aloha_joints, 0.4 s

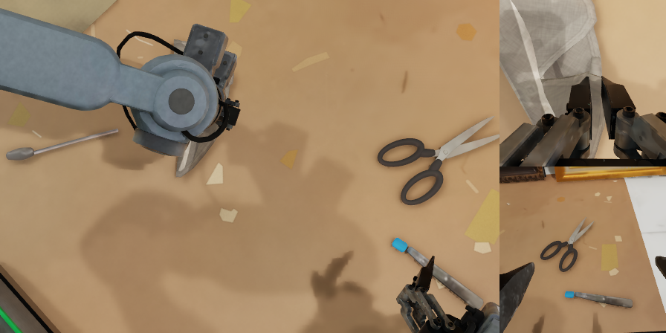R joints -94 54 38 107 29 -19 -14, 427 -312 240, 78 26 -57, 29 -96 -3, 101. L joints 38 -70 39 -74 -99 2 -67, 420 93 27, 30 15 -94, 42 -91 0, 10. Camera 194 -197 960, 20 20 -96, 70 -71 0
[0.657, -1.226, 0.675, -1.297, -1.734, 0.037, -1.162, 0.09, -1.638, 0.941, 0.657, 1.865, 0.500, -0.340, -0.249, 1.00]

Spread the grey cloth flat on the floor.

[0.664, -1.183, 0.670, -1.356, -1.744, 0.044, -1.140, 0.00, -1.638, 0.941, 0.657, 1.865, 0.500, -0.340, -0.249, 1.00]
